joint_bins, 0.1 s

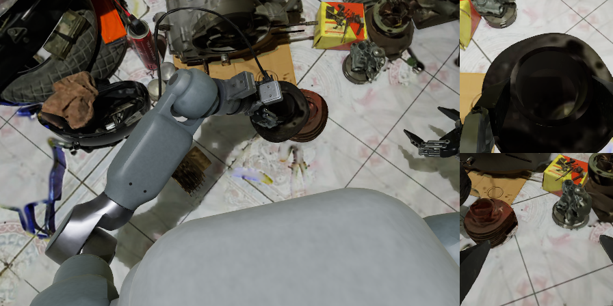R joints -48 -13 -65 103 72 44 -6, 252 -467 270, 73 28 -62, 36 -93 0, 101. L joints 42 -74 16 -94 14 36 59, 359 -162 235, 0 -70 -71, -100 0 0, 68. Camera 107 22 1186, 17 -3 -99, -20 -98 0

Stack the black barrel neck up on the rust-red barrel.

128 128 128 128 128 128 128 255 123 121 131 137 129 127 129 68
